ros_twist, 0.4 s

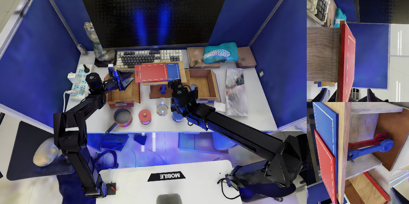R 403 -52 191, 82 20 -54, -53 -12 -84, 88. L 508 139 184, 43 -90 -6, 3 -5 100, 40. Camera 36 48 833, 44 -2 -90, -7 -100 -2

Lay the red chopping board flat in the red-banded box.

right_twist: {linear: {x: 0.000, y: 0.000, z: 0.000}, angular: {x: 0.00, y: 0.00, z: 0.00}}
right_gripper: {position: 0.089}
left_twist: {linear: {x: 0.019, y: -0.048, z: -0.012}, angular: {x: -0.05, y: -0.03, z: 0.02}}
left_gripper: {position: 0.041}
